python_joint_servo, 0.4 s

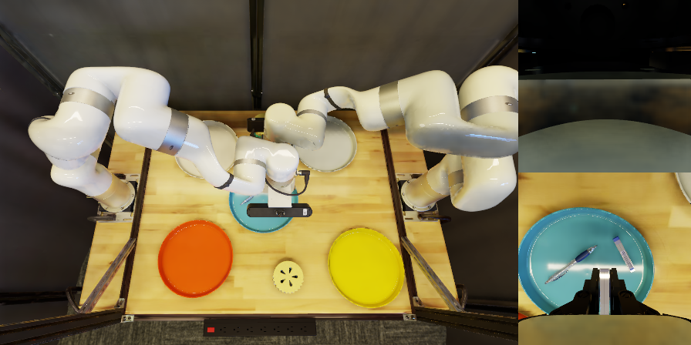R joints -8 17 -68 7 52 78, 52 -16 131, -9 0 -100, 1 -100 0, 10. L joints -2 22 -76 3 53 86, -21 -18 124, 3 1 -100, 0 -100 -1, 13. Camera -306 39 1015, 37 -1 -93, 0 -100 0
right.servo_j([-0.142, 0.292, -1.189, 0.124, 0.901, 1.364])
right.gripper.move(0.010)
left.servo_j([-0.027, 0.389, -1.322, 0.045, 0.927, 1.503])
left.gripper.move(0.013)

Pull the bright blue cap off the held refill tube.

right.servo_j([-0.142, 0.291, -1.188, 0.124, 0.902, 1.364])
right.gripper.move(0.004)
left.servo_j([-0.027, 0.390, -1.323, 0.045, 0.930, 1.503])
left.gripper.move(0.000)
